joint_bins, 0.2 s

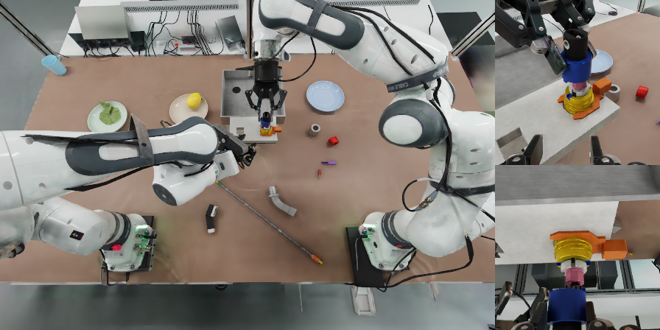R joints 27 44 21 -56 24 63 53, 340 -39 335, -79 0 -61, 0 -100 0, 34. L joints -22 -14 -41 -142 114 166 -134, 273 21 291, 66 -54 -53, -63 -78 0, 42. Camera -54 20 937, 35 1 -94, -1 -100 -1

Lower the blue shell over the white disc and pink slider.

128 128 128 128 128 128 128 0 128 128 128 128 128 128 128 127
